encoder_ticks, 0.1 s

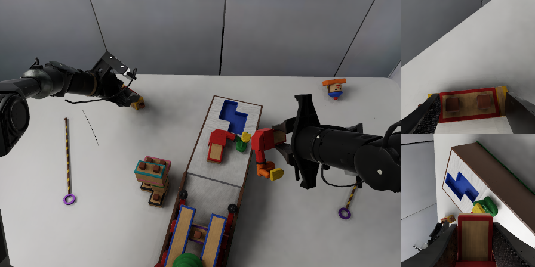R joints 27 70 -38 7 16 95, 297 -149 196, 64 36 -68, -69 -12 -71, 31. L joints 3 134 -92 -64 35 93, 555 225 52, 53 -45 -71, -65 -76 0, 62. Camera -35 5 665, 58 1 -81, 1 -100 0
2357,2846,1615,2127,2229,3132,31,2082,3571,1004,1321,2442,3105,62

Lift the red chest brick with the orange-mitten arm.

2357,2846,1615,2127,2229,3132,18,2078,3572,1004,1304,2423,3109,63
